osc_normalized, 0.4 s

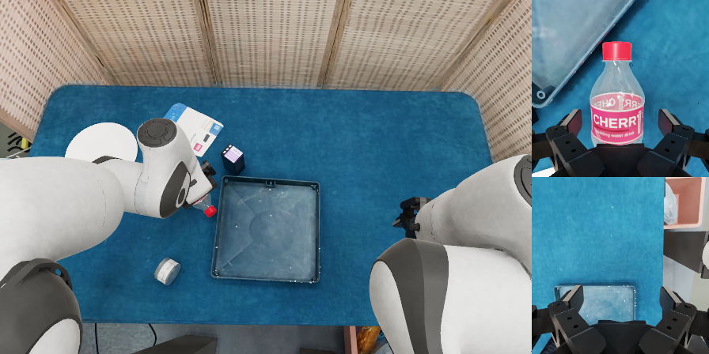R 331 -242 301, 1 0 -100, -100 -2 -1, 85. L 486 209 42, 0 1 -100, -71 71 0, 85. Camera 216 -14 875, 37 4 -93, 10 -99 0

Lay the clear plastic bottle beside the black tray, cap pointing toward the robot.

[0.000, 0.000, 0.000, 0.000, 0.000, 0.000, -1.00, -0.002, 0.002, -0.003, 0.000, 0.000, 0.000, -1.00]
